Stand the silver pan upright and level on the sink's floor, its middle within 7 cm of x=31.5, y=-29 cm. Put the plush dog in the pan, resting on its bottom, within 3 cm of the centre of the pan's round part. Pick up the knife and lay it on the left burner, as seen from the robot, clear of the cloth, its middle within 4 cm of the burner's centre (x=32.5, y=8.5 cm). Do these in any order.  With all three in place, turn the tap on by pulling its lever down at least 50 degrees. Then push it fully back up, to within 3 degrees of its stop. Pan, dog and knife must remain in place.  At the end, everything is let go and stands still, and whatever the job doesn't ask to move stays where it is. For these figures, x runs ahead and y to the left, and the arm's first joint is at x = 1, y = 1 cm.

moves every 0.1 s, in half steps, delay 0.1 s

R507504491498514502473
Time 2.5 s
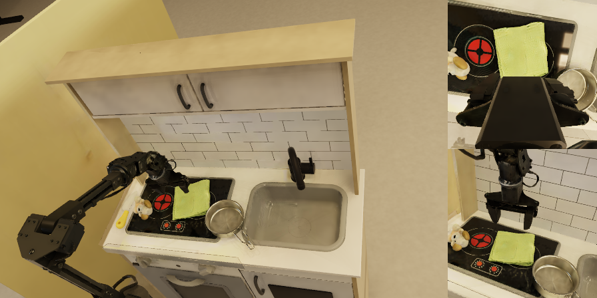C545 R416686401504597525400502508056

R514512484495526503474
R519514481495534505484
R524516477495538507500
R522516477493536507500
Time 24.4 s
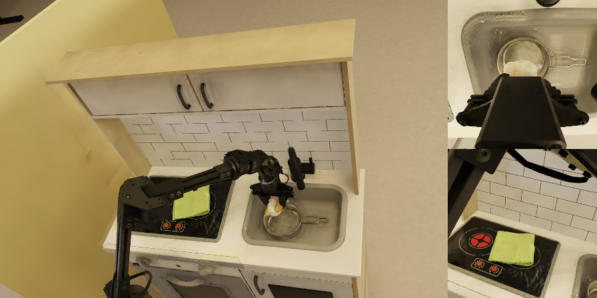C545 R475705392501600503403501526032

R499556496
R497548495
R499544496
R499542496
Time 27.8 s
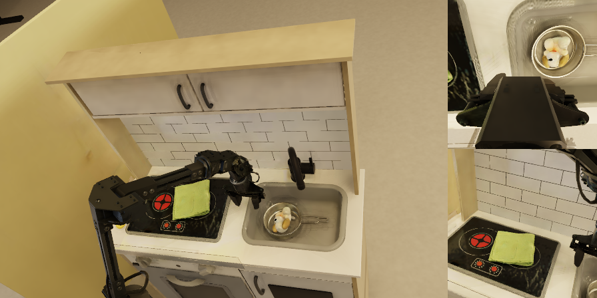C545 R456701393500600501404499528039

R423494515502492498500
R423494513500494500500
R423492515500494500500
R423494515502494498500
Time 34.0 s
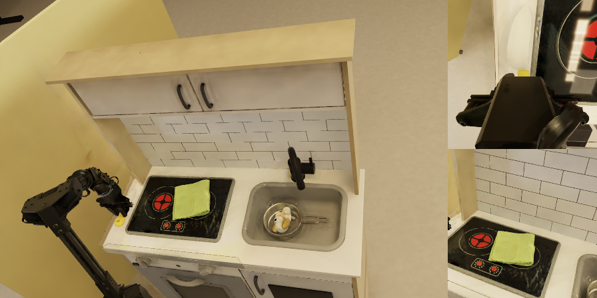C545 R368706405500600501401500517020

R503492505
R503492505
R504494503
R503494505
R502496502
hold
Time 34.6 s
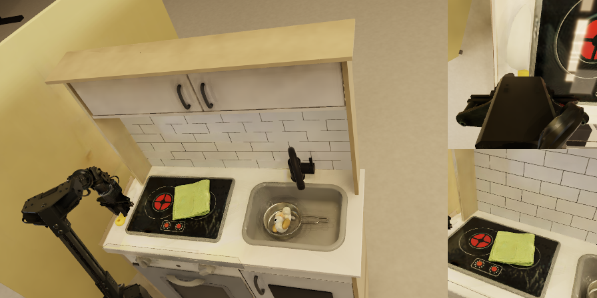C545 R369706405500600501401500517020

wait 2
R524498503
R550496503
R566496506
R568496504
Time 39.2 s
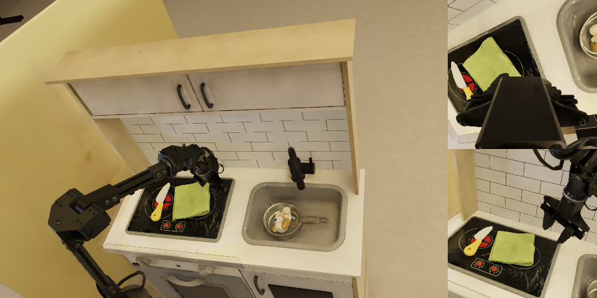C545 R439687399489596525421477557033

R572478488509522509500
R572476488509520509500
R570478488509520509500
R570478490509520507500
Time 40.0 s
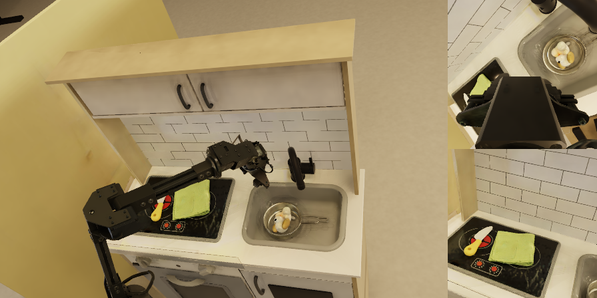C545 R467680395488591540441461570033

R572482490509522509500
R574484493509522509500
R574486495509522509500
R573492499511522510500
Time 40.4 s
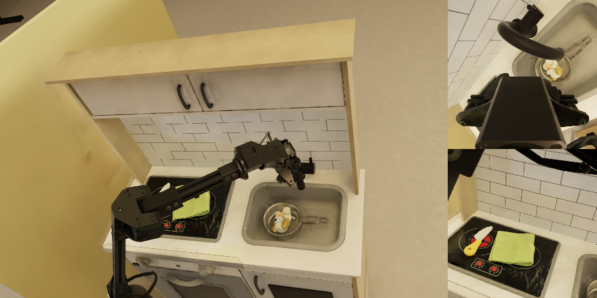C545 R482676394489588547453454575033

R573498501510520512500
R567512512510522512500
R563524523511524510500
R535540539510522512500
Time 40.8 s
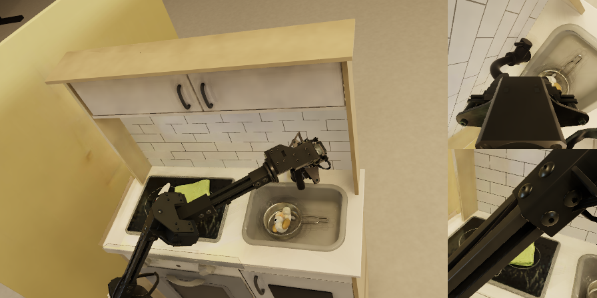C545 R496677395492583555469446578033

R513550550510520512500
R497544550509518509500
R487534545507514507500
R482528542505510509500
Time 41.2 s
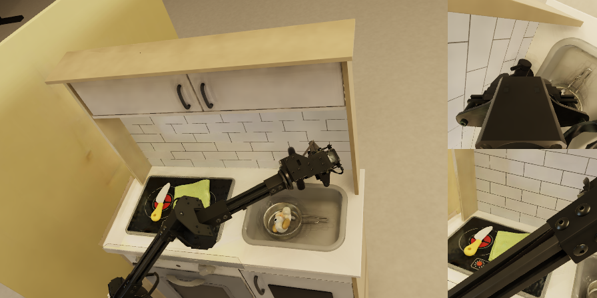C545 R501685400497579561484439578033

R483512530503504505500
R488506527504502503500
R492508525
R492506525
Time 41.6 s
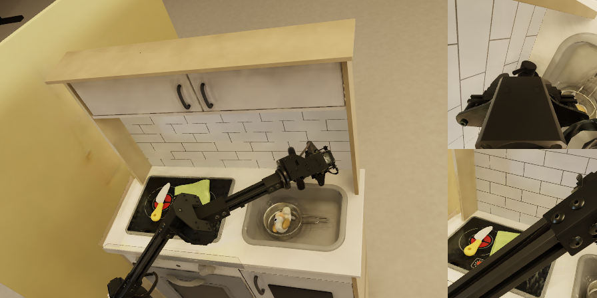C545 R500689405497578563489437577033

R491510523502502502500
R491508523
R493502523
R493504521
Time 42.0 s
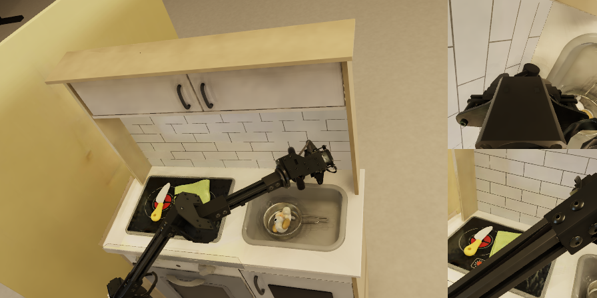C545 R499692408498577563490437577033

R493508521502502502500
R493502517
R492494513
R495494509
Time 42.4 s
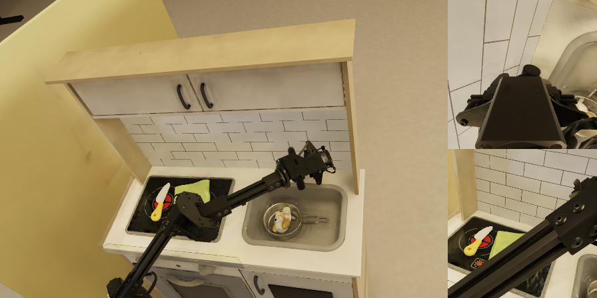C545 R499694409497578563491437577033

R497492510
R497492510
R495494509
R495494507
R497496506
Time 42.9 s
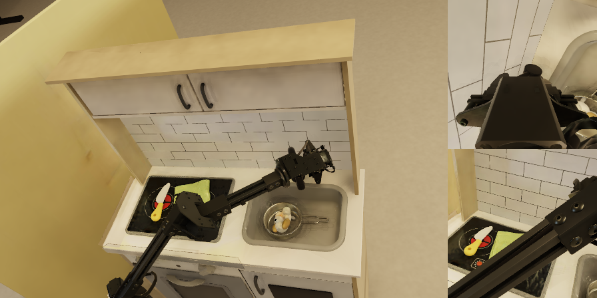C545 R498694410497577563492437577033

R500496502
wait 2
R502510502
R501522506
R500528502
R501532496
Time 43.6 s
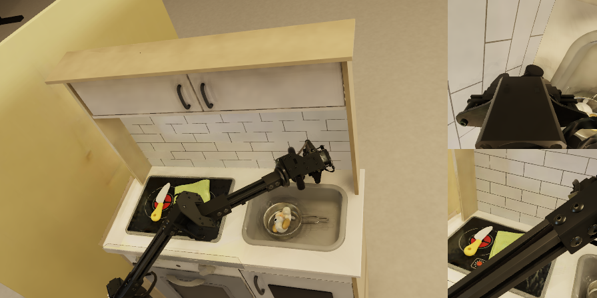C545 R498695411497577564493436577033

R500520484
R500514474
R501512468
R501508466
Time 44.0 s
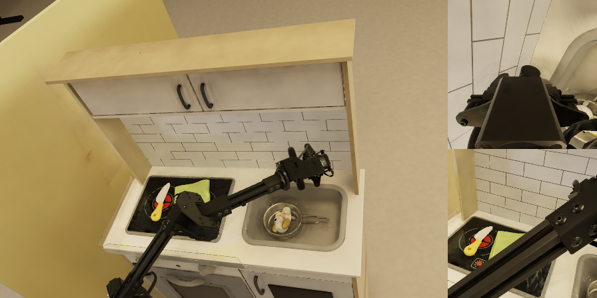C545 R497698411497576565492435576033

R501512466
R503514466
R503514468
R504512474
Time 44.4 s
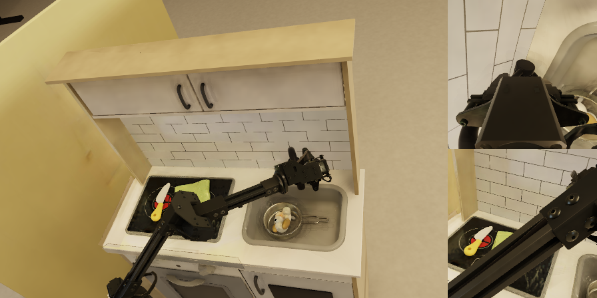C545 R496698408496576565490435575033

R505514477
R505518477
R506522473
R504522472
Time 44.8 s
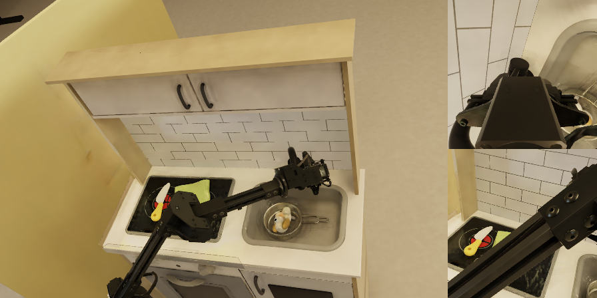C545 R495699406496576565490435575033

R505514479
R507508483
R506508485
R509506483
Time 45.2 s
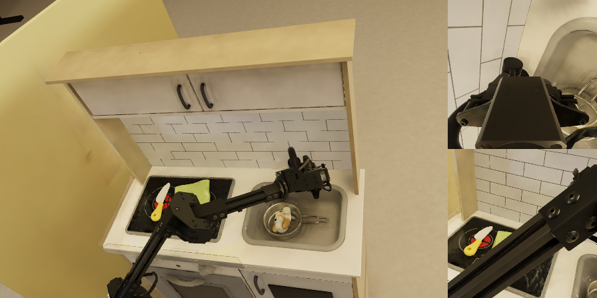C545 R495701405495576565491435575033

R506506485
R506508485
R506506487
R505504491
R503502492
R503500494
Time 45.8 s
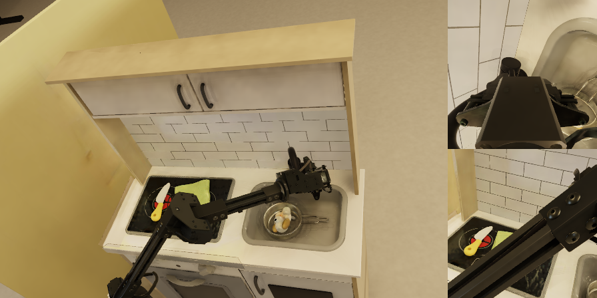C545 R495701405495576565491435575033

hold
hold
hold
R497500504
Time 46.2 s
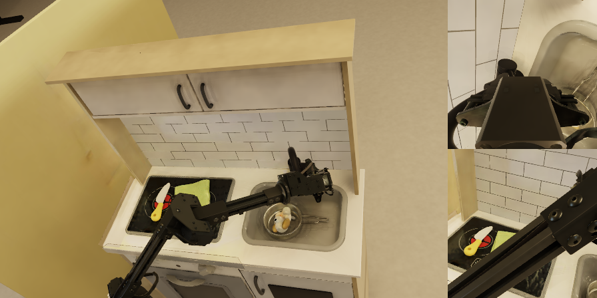C545 R496701403496576565492435576033

R497500506
R497500504
hold
R497500504
hold
R494498513500498500485
R490494525500498500485
R487490534500500500491
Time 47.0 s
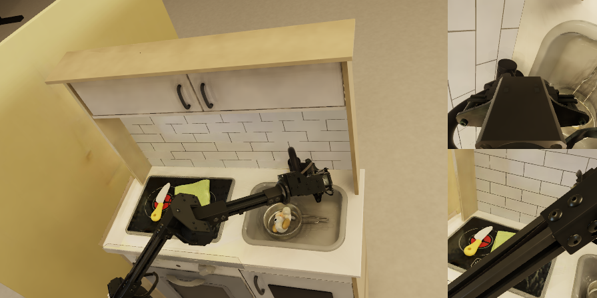C545 R496701403496576565492435576024

R487490534
R492484529
R491474531
R493468531
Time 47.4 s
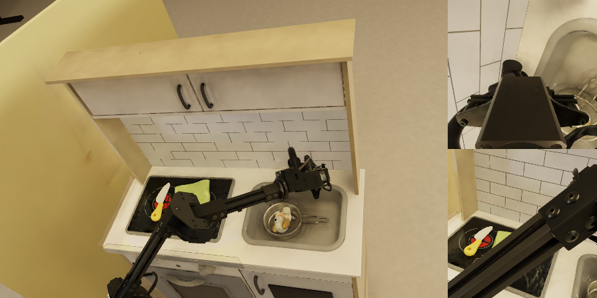C545 R496701406498577564494436576019

R496466530
R497470534
R495478536
R493484533
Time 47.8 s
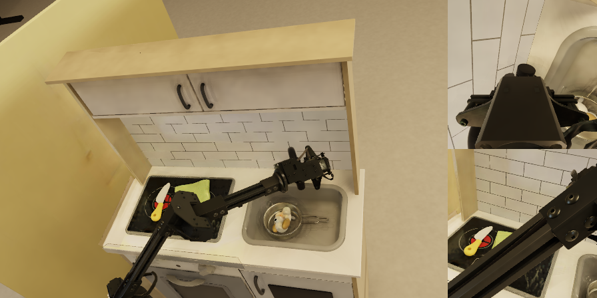C545 R498696409500577564494436576019

R490488525
R490492525
R490494529
R492492529
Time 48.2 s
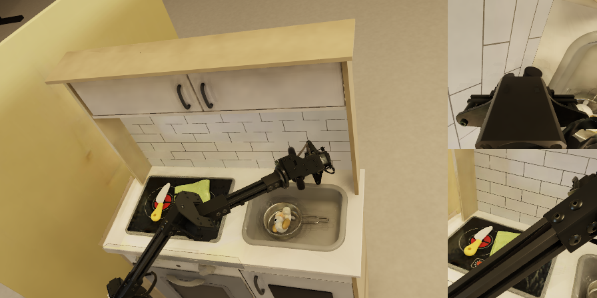C545 R499694411500576565494436576019

R491496531
R490496527
R487498522
R486498516
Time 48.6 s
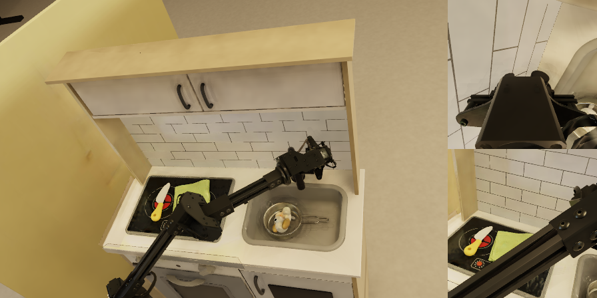C545 R500694413500576565493435576019

R486496516
R486498516
R486498516
R488498512
R490498511
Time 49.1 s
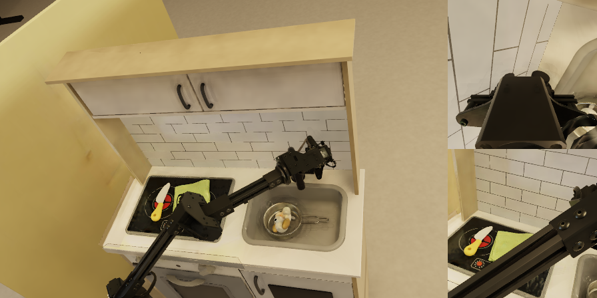C545 R500694413500576565493435576019

R491498509
R493502507
R495500505
R495500505
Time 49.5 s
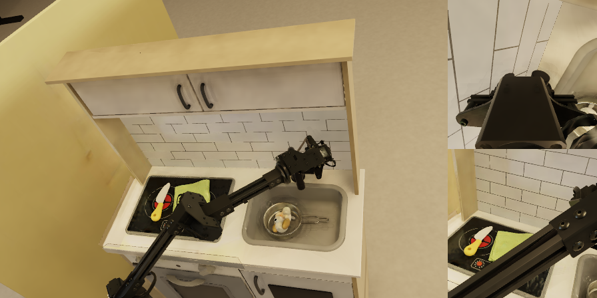C545 R500694413500577564493436577019

R497502504
hold
hold
R498502502
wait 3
R502484486500500502518
R506470471500500502518
R519462456502500498529
R535460438503506496520
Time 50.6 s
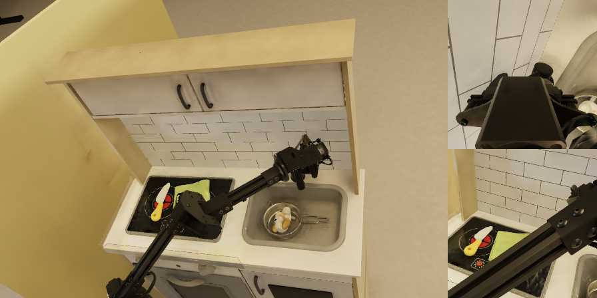C545 R496693414494578563492437577039

R547470428503508494512
R549480428503508494500
R548486432503508496500
R541492441503510496500
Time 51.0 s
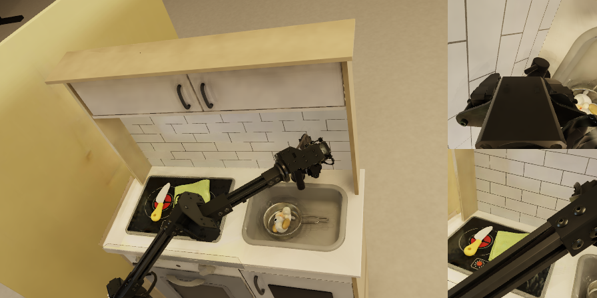C545 R498688409493578563490437577055

R538496449503508496500
R533498452503506496500
R531502454502506498500
R533498452502508498500
